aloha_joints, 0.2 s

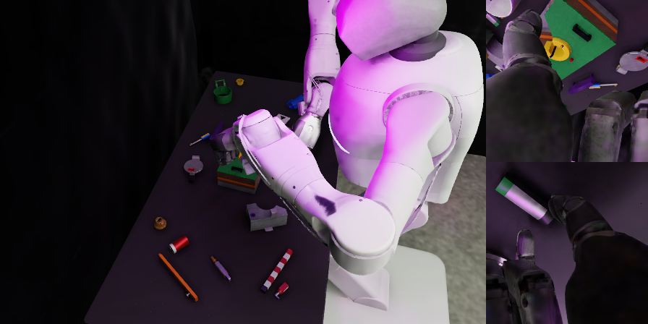R joints 102 -37 -56 124 -134 2 -21, 245 -81 33, 24 -10 -97, -38 -92 0, 30, tips -49 -75 200, -47 -113 199, -28 -77 98, -6 -78 91, 12 -85 82. L joints 71 -69 22 119 -96 38 -15, 410 173 218, -5 -8 -100, 98 -22 -4, 96, tips -61 44 197, -64 159 196, -26 79 99, -6 81 93, 13 87 83. Camera 227 890 994, 16 -67 -72, -97 -22 0
[1.243, -1.211, 0.380, 2.069, -1.679, 0.663, -0.254, 1.00, -0.061, 0.044, 0.197, -0.064, 0.159, 0.196, -0.026, 0.079, 0.099, -0.006, 0.081, 0.093, 0.013, 0.087, 0.083, 1.778, -0.639, -0.969, 2.163, -2.336, 0.042, -0.375, 0.32, -0.049, -0.075, 0.200, -0.047, -0.113, 0.199, -0.028, -0.077, 0.098, -0.006, -0.078, 0.091, 0.012, -0.085, 0.082]

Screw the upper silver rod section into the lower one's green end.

[1.243, -1.211, 0.380, 2.069, -1.679, 0.663, -0.254, 1.00, -0.061, 0.044, 0.197, -0.064, 0.159, 0.196, -0.026, 0.079, 0.099, -0.006, 0.081, 0.093, 0.013, 0.087, 0.083, 1.751, -0.627, -0.968, 2.129, -2.344, 0.019, -0.375, 0.31, -0.049, -0.075, 0.200, -0.047, -0.113, 0.199, -0.028, -0.077, 0.098, -0.006, -0.078, 0.091, 0.012, -0.085, 0.082]
